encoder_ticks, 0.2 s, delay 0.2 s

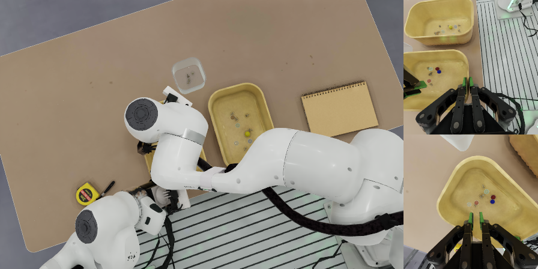R joints 45 33 7 -86 -4 118 103, 439 135 59, -2 0 -100, -74 -67 1, 15. L joints -78 -36 51 -173 -9 171 75, 296 128 63, 8 -58 -81, -99 3 -12, 5. Camera 258 66 1251, 13 -4 -99, -33 -94 0
2561,2420,2131,1065,2006,3391,3218,15,1166,1640,2629,83,1947,3998,2905,5

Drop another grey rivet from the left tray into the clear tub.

2565,2429,2130,1048,2004,3418,3224,16,1166,1640,2629,83,1947,3998,2905,0
